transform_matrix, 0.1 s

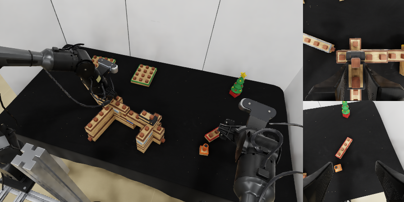R 233 -345 225, 66 -10 -75, -16 -99 0, 79. L 293 133 143, 25 -5 -97, -23 -97 0, 31. Camera -133 -193 736, 60 20 -77, 32 -95 0
right matrix: 0.739 -0.157 0.656 0.233 -0.118 -0.988 -0.103 -0.345 0.664 -0.002 -0.748 0.225; gripper: 0.079
left matrix: 0.941 -0.227 0.252 0.293 -0.220 -0.974 -0.055 0.133 0.258 -0.004 -0.966 0.143; gripper: 0.031

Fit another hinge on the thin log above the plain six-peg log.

left matrix: 0.944 -0.227 0.239 0.293 -0.219 -0.974 -0.059 0.132 0.246 0.003 -0.969 0.139; gripper: 0.000
